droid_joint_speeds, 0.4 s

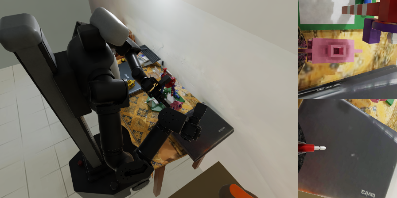R joints 12 -39 -18 -138 30 81 86, 359 -384 151, 43 26 -87, 52 -86 0, 11. L joints -63 21 -103 -109 116 -17 67, 396 -103 52, 50 -26 -82, -5 -96 28, 6. Camera -62 -707 959, 30 60 -74, 89 -45 0

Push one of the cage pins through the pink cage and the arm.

[0.00, 0.00, 0.00, 0.00, 0.00, 0.00, 0.00, 1.00, -0.27, -0.37, -0.14, 0.27, 0.34, -0.07, 0.54, 1.00]
